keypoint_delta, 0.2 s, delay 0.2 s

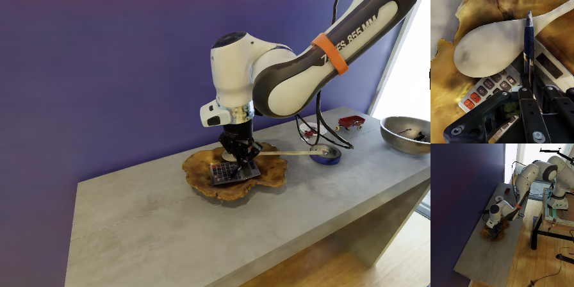R 64 387 490, 12 98 14, 79 -1 -61, 11. Camera 442, -2 54 84, 100 4 0

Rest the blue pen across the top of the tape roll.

R500483500508499494491500506
